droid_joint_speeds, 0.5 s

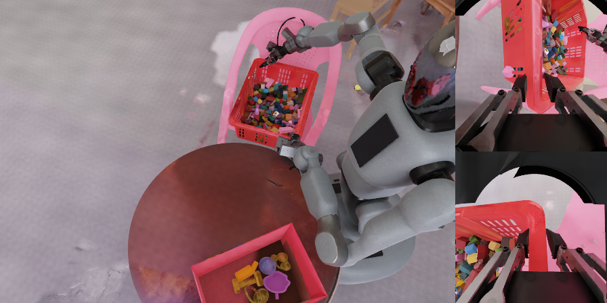R joints -111 25 45 44 84 -6 -36, 192 -848 -20, 64 -21 -74, -46 -87 -16, 32. L joints 28 -86 62 -92 -107 12 -35, 177 -341 2, -5 -77 -63, -31 -59 75, 32. Camera 580 425 1229, -8 -51 -86, -99 15 0

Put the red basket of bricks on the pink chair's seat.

[-0.02, -0.01, 0.01, 0.01, 0.01, -0.01, 0.01, 0.64, 0.00, 0.00, -0.01, -0.01, 0.00, 0.00, -0.01, 0.64]
